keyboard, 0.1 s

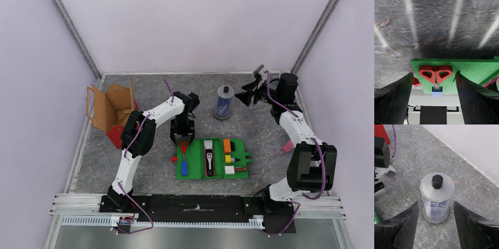R 202 727 576, -76 18 62, 63 2 78, 50. L -54 930 431, -2 98 -19, 100 2 1, 61. Camera 970, -3 87 50, 100 4 0

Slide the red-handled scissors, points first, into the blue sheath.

L> r1 w9 i2
